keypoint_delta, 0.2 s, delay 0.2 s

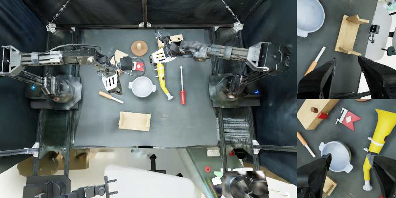R 43 871 385, -47 88 13, 83 38 41, 61. L -123 804 217, 37 87 -32, 22 -42 -88, 38. Camera 1058, 1 98 21, 100 -1 0

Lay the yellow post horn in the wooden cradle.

R518557564511497433514509414 L510469498438498467435502454
